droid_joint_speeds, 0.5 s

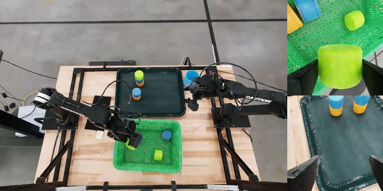R joints -18 48 40 -36 -1 0, 85 -209 191, 23 68 -69, 95 -32 -1, 62. L joints -18 97 81 -45 10 -84, -164 74 182, -31 -39 -87, -38 -79 49, 51. Camera -301 4 1036, 42 1 -91, -1 -100 -1

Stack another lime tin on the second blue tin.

[0.00, 0.00, 0.00, 0.00, 0.00, 0.00, 0.22, 0.12, 0.00, -0.04, 0.07, 0.03, -0.16, 0.52]
